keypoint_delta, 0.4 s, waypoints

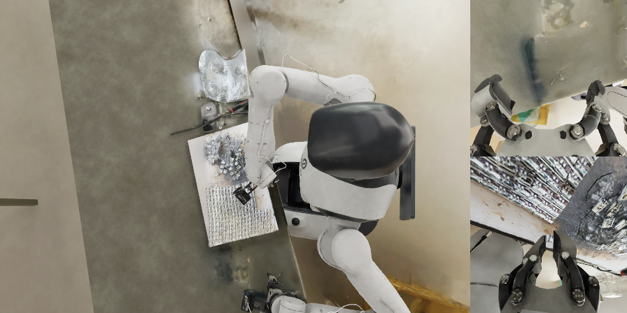R 81 1300 119, 0 100 0, -68 0 73, 11. L 113 1239 -332, -23 97 5, 17 -1 99, 120. Camera 1356, -1 99 16, 100 1 0

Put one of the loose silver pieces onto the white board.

R502506492497500503503500497 L514505495507503498509501498
